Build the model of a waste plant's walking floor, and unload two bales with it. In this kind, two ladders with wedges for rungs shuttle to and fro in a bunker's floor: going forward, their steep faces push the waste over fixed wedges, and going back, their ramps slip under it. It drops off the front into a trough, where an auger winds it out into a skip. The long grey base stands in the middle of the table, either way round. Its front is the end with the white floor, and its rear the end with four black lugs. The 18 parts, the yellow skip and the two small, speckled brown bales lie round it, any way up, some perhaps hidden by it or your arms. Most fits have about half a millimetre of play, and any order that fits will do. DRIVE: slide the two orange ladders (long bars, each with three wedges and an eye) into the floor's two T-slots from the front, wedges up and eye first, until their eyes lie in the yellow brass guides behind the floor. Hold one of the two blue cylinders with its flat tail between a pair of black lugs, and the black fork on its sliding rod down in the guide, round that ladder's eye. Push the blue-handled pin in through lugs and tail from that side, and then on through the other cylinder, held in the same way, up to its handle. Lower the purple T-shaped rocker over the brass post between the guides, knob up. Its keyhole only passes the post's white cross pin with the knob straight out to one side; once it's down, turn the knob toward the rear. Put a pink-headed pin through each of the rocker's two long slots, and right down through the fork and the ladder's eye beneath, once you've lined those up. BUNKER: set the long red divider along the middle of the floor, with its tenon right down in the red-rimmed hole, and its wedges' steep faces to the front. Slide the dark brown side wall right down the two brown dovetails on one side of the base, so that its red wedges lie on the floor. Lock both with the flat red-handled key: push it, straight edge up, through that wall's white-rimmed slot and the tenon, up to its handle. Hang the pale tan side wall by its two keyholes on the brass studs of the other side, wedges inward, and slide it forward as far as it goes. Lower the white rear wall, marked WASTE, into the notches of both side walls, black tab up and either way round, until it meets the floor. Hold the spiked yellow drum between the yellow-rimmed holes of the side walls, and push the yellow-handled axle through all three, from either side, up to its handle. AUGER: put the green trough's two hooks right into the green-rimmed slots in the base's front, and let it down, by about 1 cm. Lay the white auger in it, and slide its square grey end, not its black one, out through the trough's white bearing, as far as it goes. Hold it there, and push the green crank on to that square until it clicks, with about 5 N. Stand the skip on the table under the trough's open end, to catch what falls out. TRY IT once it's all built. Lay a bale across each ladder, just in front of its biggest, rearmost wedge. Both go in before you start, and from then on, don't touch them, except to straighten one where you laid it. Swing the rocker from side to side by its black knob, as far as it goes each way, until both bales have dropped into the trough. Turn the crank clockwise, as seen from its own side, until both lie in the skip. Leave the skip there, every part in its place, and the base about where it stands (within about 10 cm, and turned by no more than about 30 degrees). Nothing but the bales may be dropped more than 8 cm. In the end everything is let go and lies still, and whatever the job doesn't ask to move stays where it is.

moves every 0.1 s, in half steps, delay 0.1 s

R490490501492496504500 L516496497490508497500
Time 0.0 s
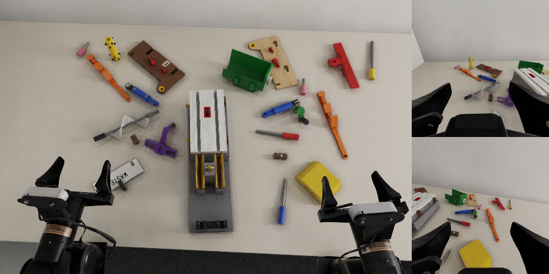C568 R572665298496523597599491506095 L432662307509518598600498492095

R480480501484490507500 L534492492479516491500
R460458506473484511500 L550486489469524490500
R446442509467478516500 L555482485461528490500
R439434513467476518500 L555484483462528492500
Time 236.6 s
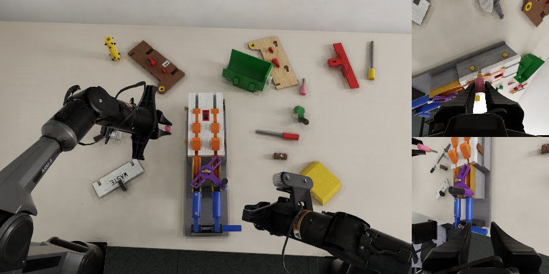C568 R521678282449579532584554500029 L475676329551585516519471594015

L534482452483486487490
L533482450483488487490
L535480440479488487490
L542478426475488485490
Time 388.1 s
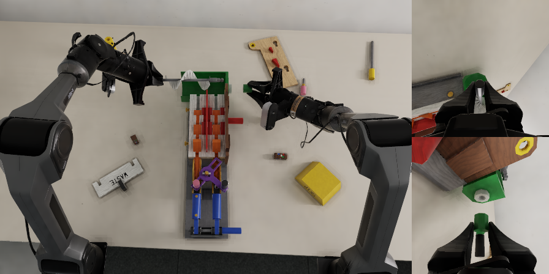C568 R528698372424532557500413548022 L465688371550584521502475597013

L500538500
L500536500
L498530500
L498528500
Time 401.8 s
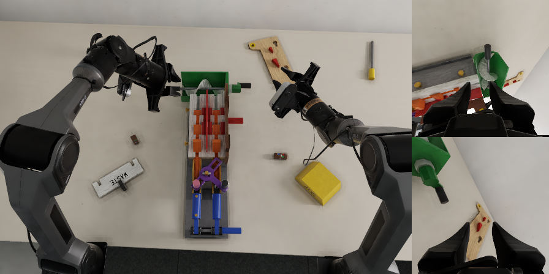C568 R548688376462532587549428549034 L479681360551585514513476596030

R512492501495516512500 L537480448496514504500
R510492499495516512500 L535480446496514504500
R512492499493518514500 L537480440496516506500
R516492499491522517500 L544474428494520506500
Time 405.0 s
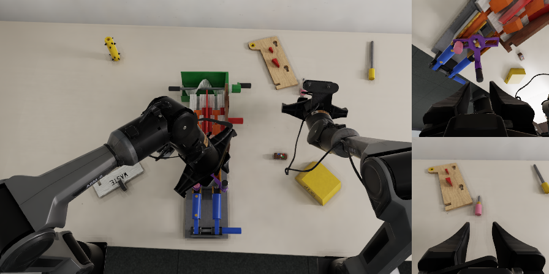C568 R569700363512564576599497486034 L503669299534592483566489575030

R489510521500500504500
R491506519
R491502515
R493498512
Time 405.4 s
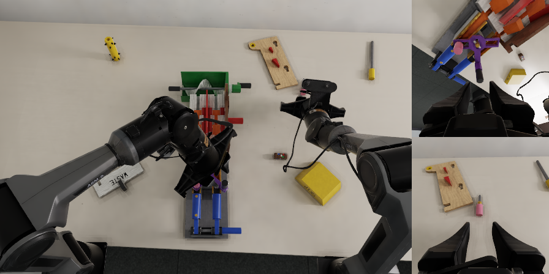C568 R569702364512565575599499485034 L503669299534592483566489575030

R493498510
R493496510
R493496510
R494496508
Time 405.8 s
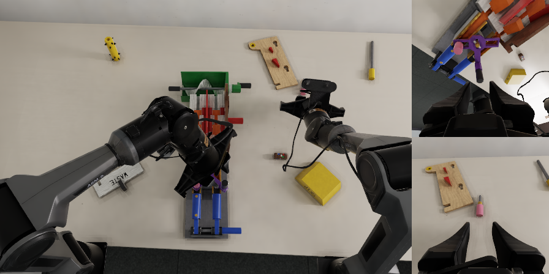C568 R568702365512564576599499485034 L503669299534592483566489575030

R494498506
R496500502
hold
hold
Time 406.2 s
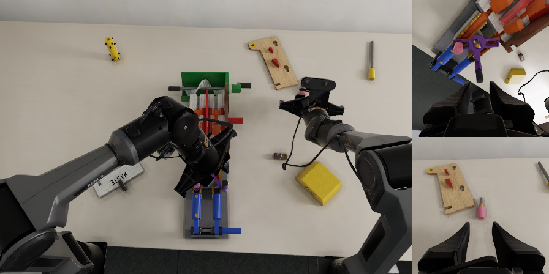C568 R568702366511564576599499486034 L504669299534592483566489575030

hold
R501510514500502500500 L508520496
R503520526 L516540491
R503518524 L514536491
R507516522502504500500 L511540489
R509514522 L509538489
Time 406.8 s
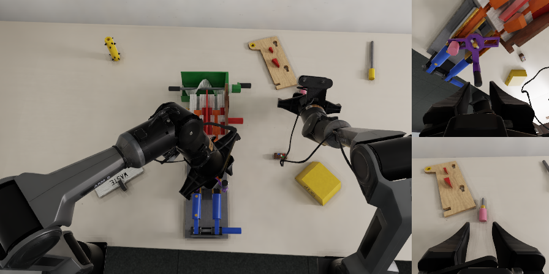C568 R567705369511565576599499486034 L506673298534593484566488574030

R511508517 L508532492
R511504517 L508530492
R513502515 L506528492
R513502515 L505526490
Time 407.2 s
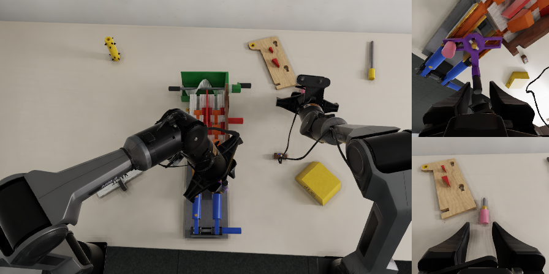C568 R567708371511565575599500485034 L507677298534593485565489575030

R513502515 L505524490
R513498511 L503518490
R515498513 L500512492
R515500515 L498508494
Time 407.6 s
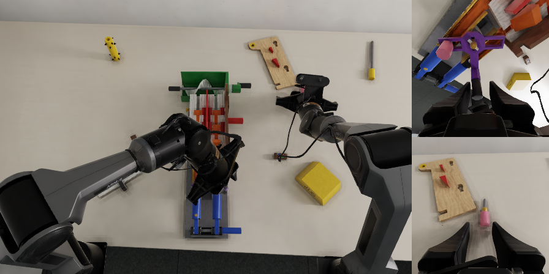C568 R568709372511565575599500485034 L509680297534593485565489575030

R515502519 L498506494
R513502515 L498506494
R511498509 L498506494
R510496505 L498506494
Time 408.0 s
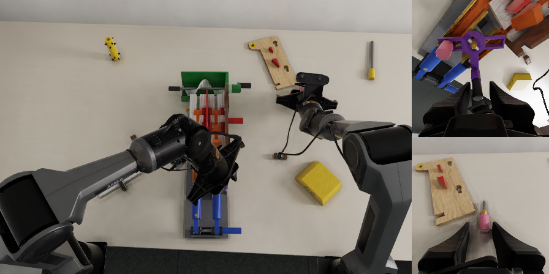C568 R568710374512565575599499485034 L509680297534593484565489575030

R510494505 L498504496
R510494505
R510494505
R510494503
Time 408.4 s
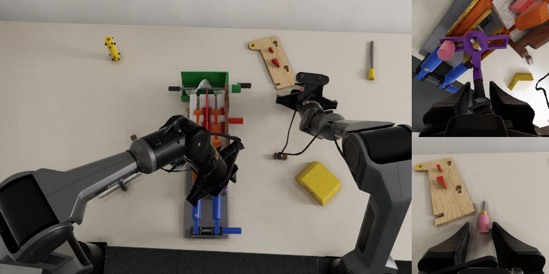C568 R568710374512565575599499485034 L508681297534593483566489575030

R506496504
R504498502
hold
hold
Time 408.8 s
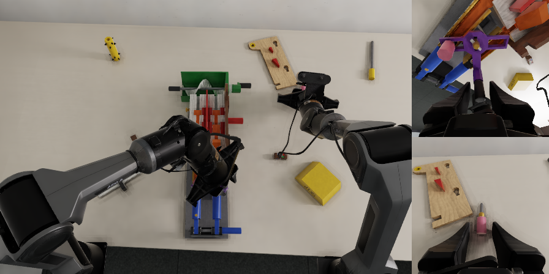C568 R569710375513564576599499484034 L508681297534593483566489575030

R500500500500500500471
R500500500500500500471
R500500500500500500485
R500500498500500500492
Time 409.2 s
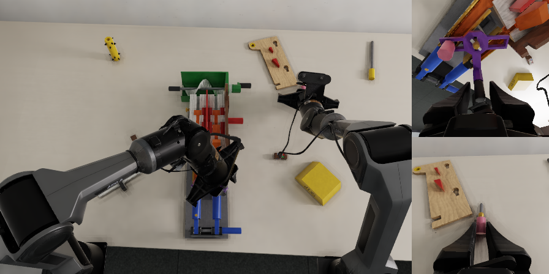C568 R570710375513564576599499484014 L508681297534593483566489575030

R500500500500500500492
R500500500500500500492
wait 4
L496498492500500500490
L491498484500500500490
L487498485502508504494
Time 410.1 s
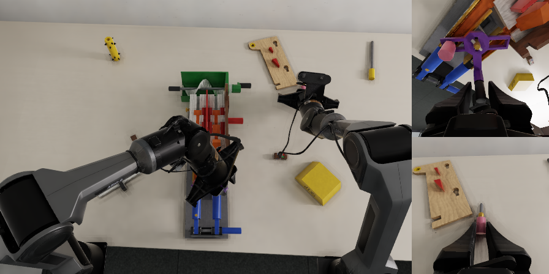C568 R570710375513564576599499484014 L508682296533593483566490575024

L487494489506516508500
L485494489511522511500
L483492489511526513500
L481494487511528515500
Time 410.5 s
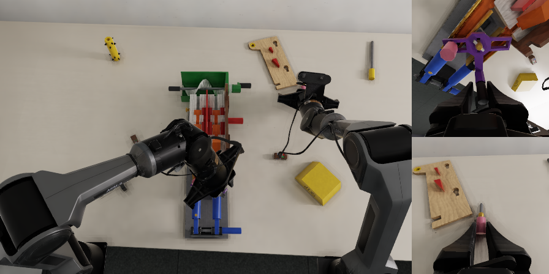C568 R570710375513564576599499484014 L507682295530594485570489571021

L479494487511528515500
L479494487511528515500
L479494489511526515500
L482494493511526513500
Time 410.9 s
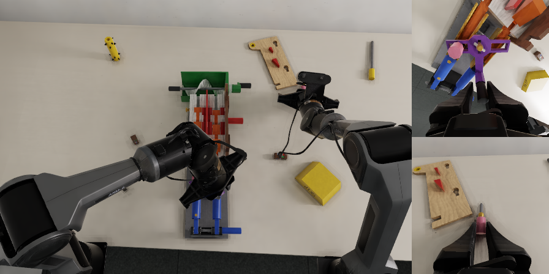C568 R570710375513564576599499484014 L505682294522597488580490560021

L482494493513526513500
L482494495513528513500
L482494495513528513500
L484492497509520510500
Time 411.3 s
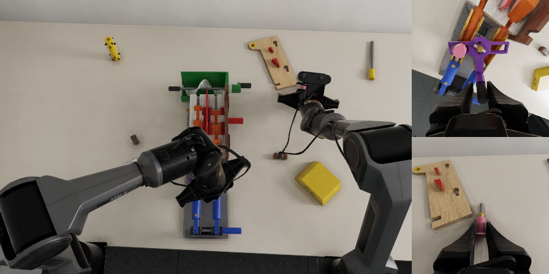C568 R570710375513564576599499484014 L503682293515598491587491548021

L488492497504512506500
L490492499502506504500
L492492498
L492492498
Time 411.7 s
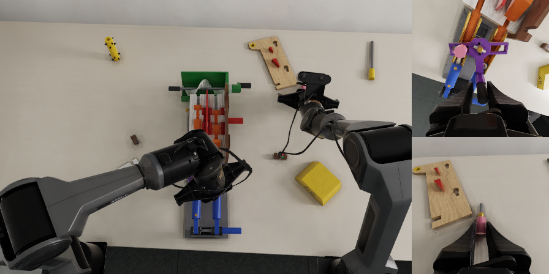C568 R570710375513564576599499484014 L502682293513599493590491543021

L492492498
L494492498
L498492500
L502494500
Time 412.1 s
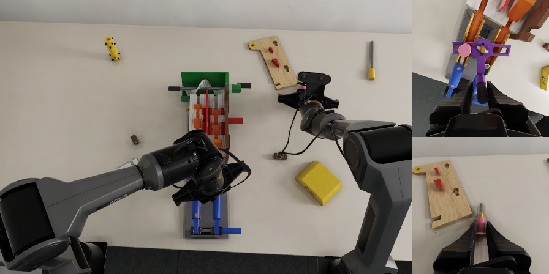C568 R570710375513564576599499484015 L501682293511599493591493542021

L502496500
hold
hold
hold
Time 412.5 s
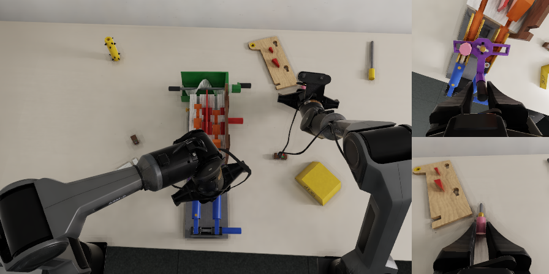C568 R570710375513564576599499484015 L501681293511599493591493541021

hold
L498500502508512504500
L494500502517524509500
L490500505521534511500
L488500505523538513500
L482500505523540513500
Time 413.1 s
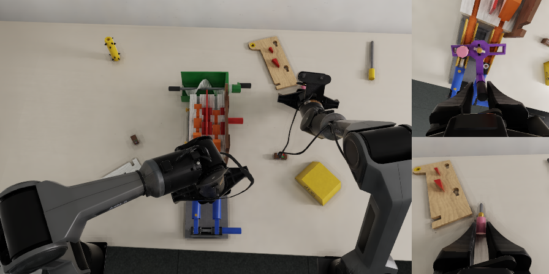C568 R570710375513564576599499484015 L500681293507600500596493529021

L476500503525542511500
L472502503524544509500
L470506506524546507500
L474506507524546505500
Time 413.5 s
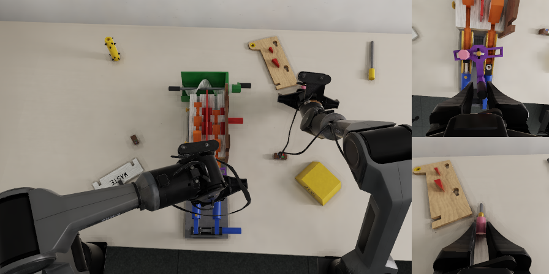C568 R570710375513564576599499484015 L497680294503599512600496504021

L478506509526546503500
L479508511524546501500
L481506513524548499500
L481506513522548497500
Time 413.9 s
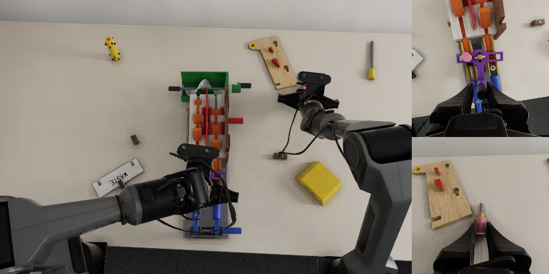C568 R570710375513564576599499484015 L494680295507597524598498478021

L483506515522548497500
L483508515522548495500
L483508517520546495500
L487508513514532497500
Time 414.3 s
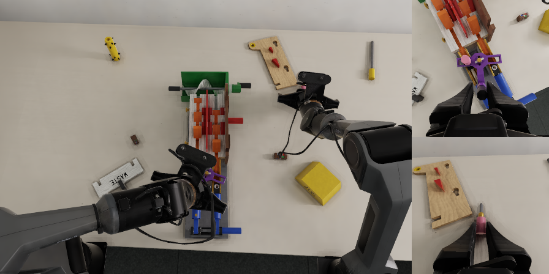C568 R570710375513564576599499484015 L491680296518593531588499452021

L489506513512530497500
L489506515512530495500
L489506515510528495500
L491506513510530493500
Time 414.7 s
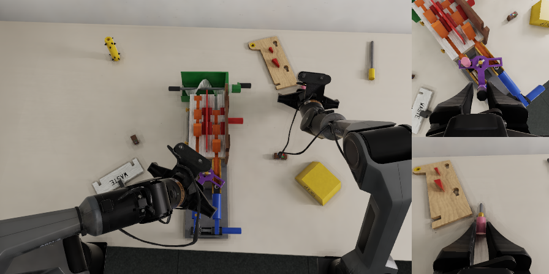C568 R570710375513564576599499484015 L490680298526590534578501437021

L491506513510532491500
L493508510508528494500
L494508508504518496500
L496508504500506498500
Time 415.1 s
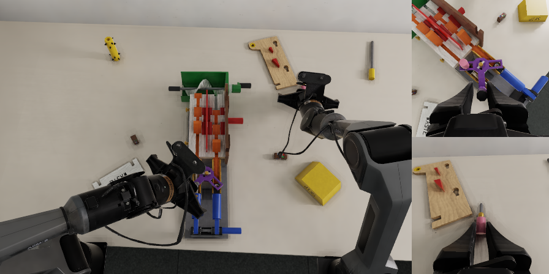C568 R570710375513564576599499484015 L489680300535588533566502425021

L496506502
L496506502
L496508502
L496506502
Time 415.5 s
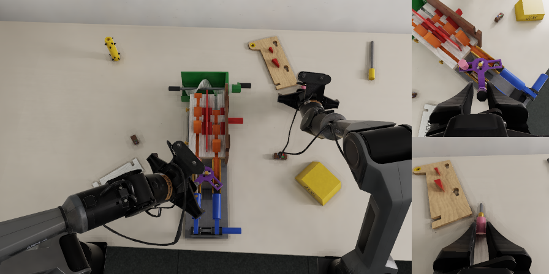C568 R570710375513564576599499484015 L489680300536588532564502423021

L498506502
L498504502
hold
hold
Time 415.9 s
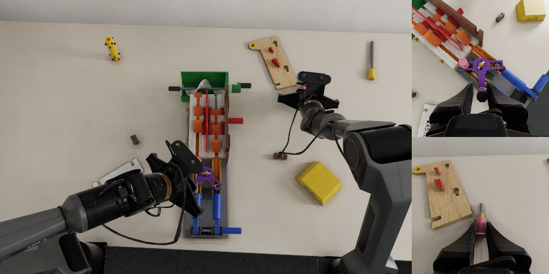C568 R570710375513564576599499484015 L488680300536587532565501424021

hold
R500484498
R500470498
R496458496498500502490
R492450494498500506490
R467460486493502520490
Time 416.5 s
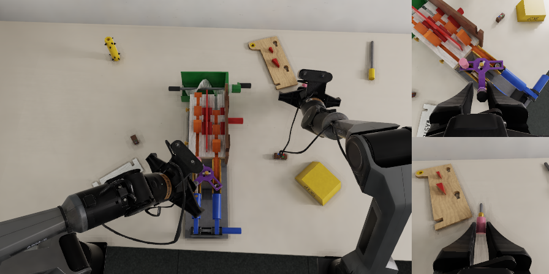C568 R570706375513564576599499484015 L488680300536587532565501424021

R445468479490504535490
R424476470486504545490
R412478467485504549490
R408478463483504551490
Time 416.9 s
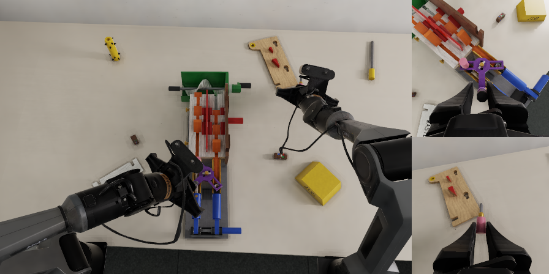C568 R563702372505569572597514480015 L488680300536587532565501424021

R408478459481506549490
R409474453479506549490
R409470449478506547490
R434478461484504533490
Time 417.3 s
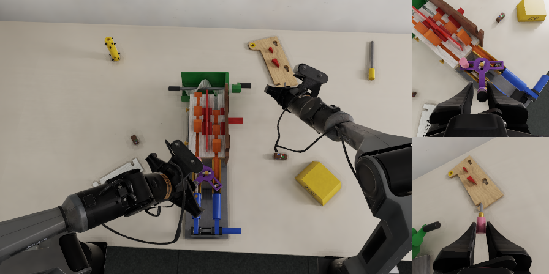C568 R551699366490574566589536473015 L488680300536587532565501424021

R438478455480504531490
R435478445476504531490
R447480453479504525490
R445476447477504525490
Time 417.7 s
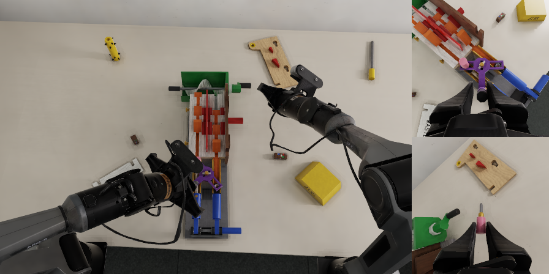C568 R542695360479578559580548465015 L488680300536587532565501424021

R443472439476506529490
R453476448479504523490
R453474438475506523490
R452474428469510524490
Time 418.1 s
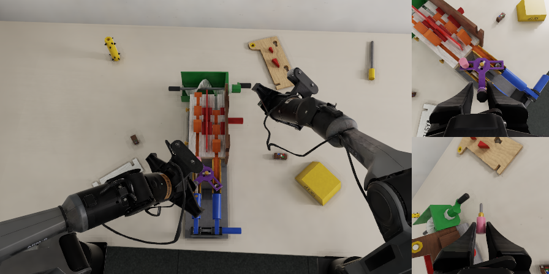C568 R535691354471580552572554456015 L488680300536587532565501424021

R461478438475508519490
R464476430471510520490
R466474422469512518490
R472478433473510515490
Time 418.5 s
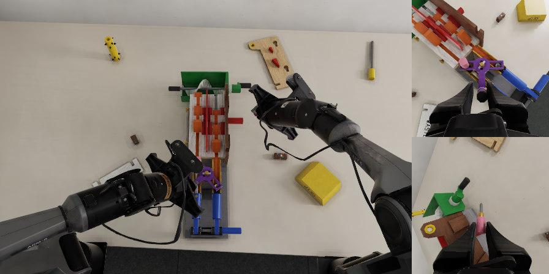C568 R529686345466583544561555444015 L488680300536587532565501424021

R474478425471512514490
R478476417467516514490
R482482431472512509490
R484482427470516510490
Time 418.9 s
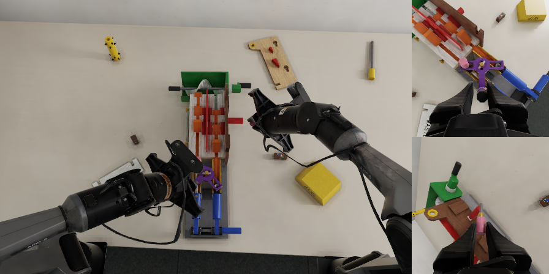C568 R526682336462585536550551431015 L488680300536587532565501424021

R484480419466518510490
R481474409463526514490
R481474403459528514490
R479478405459528514490
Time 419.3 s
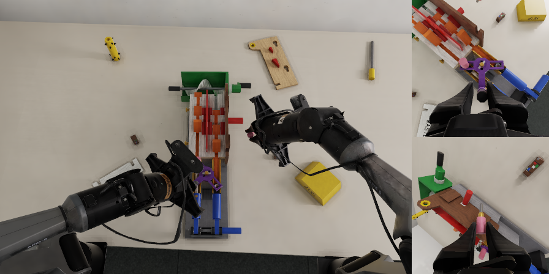C568 R523677326461588528537543417015 L488680300536587532565501424021

R475480405459528516490
R467482408459526520490
R459482410459524522490
R447482415459520526490
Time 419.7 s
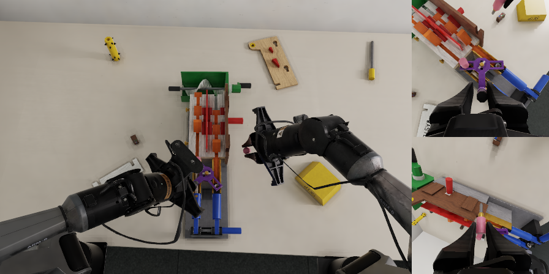C568 R519674314457588518519528406015 L488680300536587532565501424021

R442482421459518528490
R457488440469510522490
R459492448473508521490
R460494454477506521490
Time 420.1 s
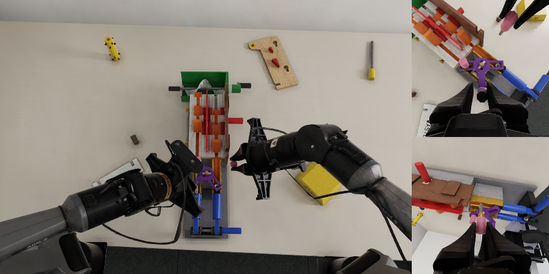C568 R512671306446584509505514401015 L488680300536587532565501424021

R458496456477504521490
R464494464481504519490
R473504473487502513490
R481512479490500509490
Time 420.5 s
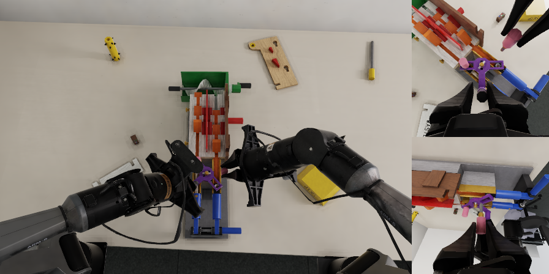C568 R506670302438579504500505400015 L488680300536587532565501424021

R485518483492498506490
R487522485492498504490
R487522485492498504490
R487522483492498504490
